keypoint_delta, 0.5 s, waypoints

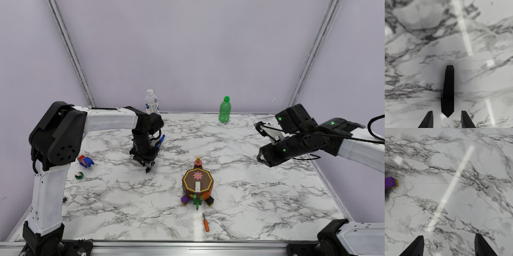R 258 481 427, -24 85 47, 89 0 46, 48. L -183 623 501, 1 100 -2, 94 -1 -33, 31. Camera 659, 1 64 77, 100 -1 0

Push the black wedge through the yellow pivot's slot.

R500500500496500498504500502 L501517503502499491493499494
